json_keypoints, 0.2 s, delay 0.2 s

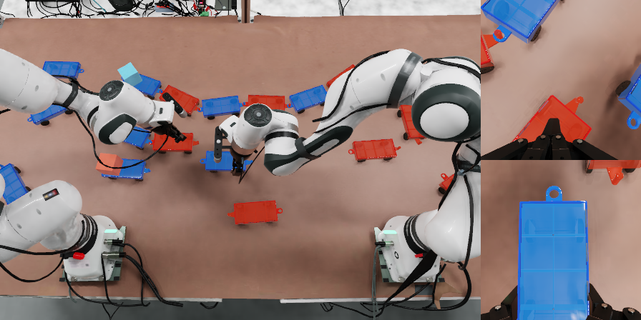R 264 54 42, 0 22 -97, 100 0 0, 72. L 356 246 60, 2 -36 -93, -77 -60 22, 0. Camera -93 17 1041, 34 1 -94, 0 -100 -1
{"right": {"points": [264.3, 26.8, 158.7, 217.7, 53.9, 42.0, 310.0, 53.5, 41.5]}, "left": {"points": [352.8, 290.2, 171.7, 347.9, 240.4, 62.2, 363.2, 252.5, 57.9]}}

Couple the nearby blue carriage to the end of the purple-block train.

{"right": {"points": [289.8, 31.3, 236.1, 262.5, 55.8, 118.9, 314.9, 56.4, 118.5]}, "left": {"points": [351.5, 295.2, 161.4, 342.8, 247.3, 51.3, 358.6, 259.4, 46.6]}}
